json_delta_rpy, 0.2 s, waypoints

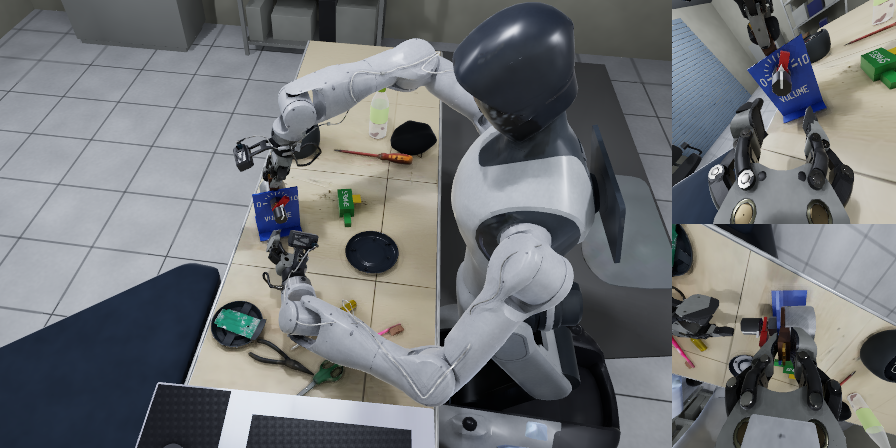R 589 -70 192, 29 13 -95, 41 -91 1, 15. L 536 51 118, 39 -92 1, -81 -34 -47, 52. Camera 291 835 1122, 9 -64 -76, -99 -15 1

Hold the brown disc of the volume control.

{"right": {"position": {"x": -0.3, "y": -0.8, "z": -5.7}, "grip": 0.00}, "left": {"position": {"x": 0.1, "y": 0.1, "z": -0.2}, "rotation": {"roll": 0.0, "pitch": 0.0, "yaw": 0.1}}}
